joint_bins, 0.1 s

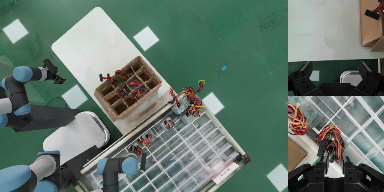R joints -214 -80 119 -128 -90 12, 469 -406 270, -1 1 -100, -72 -70 0, 23. L joints -199 -96 145 -158 -84 -18, 417 280 273, 35 1 -94, 0 -100 -1, 85. Camera 666 -266 1469, 7 8 -99, 78 -62 0

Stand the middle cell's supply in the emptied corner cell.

141 134 120 134 125 151 69 128 128 128 128 128 128 255
